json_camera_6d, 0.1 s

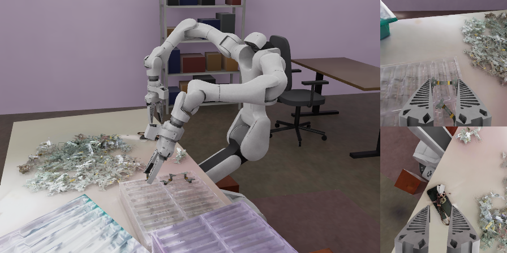R -196 -32 2178, 1 94 35, -67 26 -70, 65. L -167 198 1539, -46 87 20, -22 -33 92, 80. Camera 827, 0 -94 -34
{"right": {"position": [-0.196, -0.032, 2.178], "rotation": [0.744, 0.224, -0.629, -0.668, 0.264, -0.696], "gripper": 0.065}, "left": {"position": [-0.167, 0.198, 1.539], "rotation": [-0.862, -0.376, -0.340, -0.219, -0.329, 0.919], "gripper": 0.080}}

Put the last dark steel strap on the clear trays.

{"right": {"position": [-0.196, -0.032, 2.178], "rotation": [0.744, 0.224, -0.629, -0.668, 0.264, -0.696], "gripper": 0.067}, "left": {"position": [-0.166, 0.210, 1.542], "rotation": [-0.862, -0.373, -0.343, -0.222, -0.329, 0.918], "gripper": 0.067}}
